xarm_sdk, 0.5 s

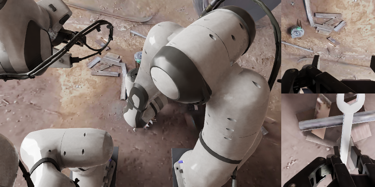R 267 37 30, 0 1 -100, -62 79 0, 27. L 343 269 443, 47 -1 -88, 3 100 0, 89. Camera -114 -2 969, 45 3 -89, 3 -100 -2
right.set_servo_cartesian([266.8, 37.4, 29.7, 179.8, 0.3, -141.8])
right.set_gripper_position(263)
left.set_servo_cartesian([343.3, 269.0, 443.2, 179.9, 28.0, 178.1])
left.set_gripper_position(850)

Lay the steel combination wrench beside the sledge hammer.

right.set_servo_cartesian([267.6, 38.0, 28.2, 180.1, 0.3, -141.8])
right.set_gripper_position(0)
